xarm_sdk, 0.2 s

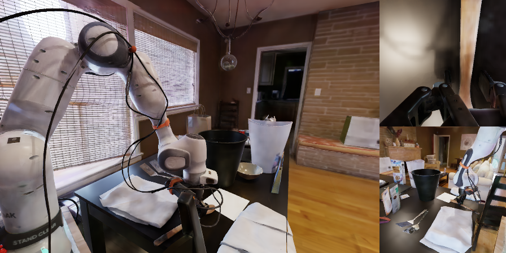R 444 -192 12, 0 0 -100, 10 99 -1, 40. Camera -1 -580 522, 71 67 -22, 68 -73 1
arm.set_servo_cartesian([444.2, -191.9, 12.3, -179.7, -0.1, 174.2])
arm.set_gripper_position(383)

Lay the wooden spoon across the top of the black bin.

arm.set_servo_cartesian([443.0, -190.8, 11.3, -179.7, -0.3, 174.2])
arm.set_gripper_position(341)
